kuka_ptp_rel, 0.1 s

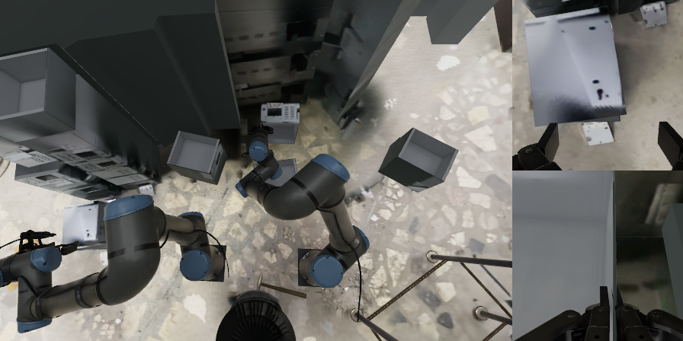R joints -47 -126 -112 7 59 209, 683 22 226, 75 0 -66, -3 100 -4, 4. L joints 18 -94 -106 -69 70 103, 60 794 365, 32 10 -94, 8 -99 -8, 87. Camera 76 -26 1376, 30 5 -95, 4 -100 -4

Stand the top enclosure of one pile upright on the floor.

R: PTP_REL {A1 0.05, A2 -0.72, A3 -0.05, A4 0.95, A5 -0.21, A6 0.40}
R: GRIP(0.0)
